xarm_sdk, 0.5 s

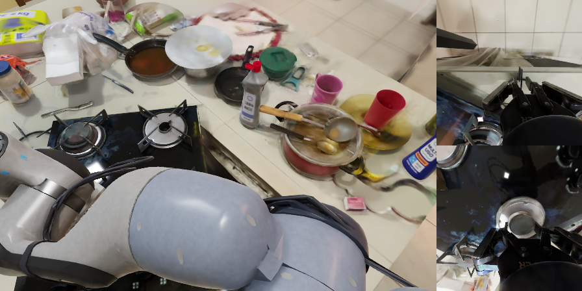R 372 384 77, 7 12 -99, -89 46 -1, 69. L 552 652 37, 0 0 -100, 70 72 0, 30. Camera 148 2 748, 55 2 -84, 4 -100 0
right.set_servo_cartesian([371.7, 383.6, 76.6, -179.5, 7.7, -117.2])
right.set_gripper_position(665)
left.set_servo_cartesian([552.2, 651.8, 37.4, -180.0, -0.1, 135.7])
left.set_gripper_position(290)

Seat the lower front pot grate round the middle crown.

right.set_servo_cartesian([369.1, 381.6, 79.7, -179.9, 7.5, -117.3])
right.set_gripper_position(548)
left.set_servo_cartesian([552.4, 652.0, 37.3, -180.0, -0.2, 135.6])
left.set_gripper_position(289)
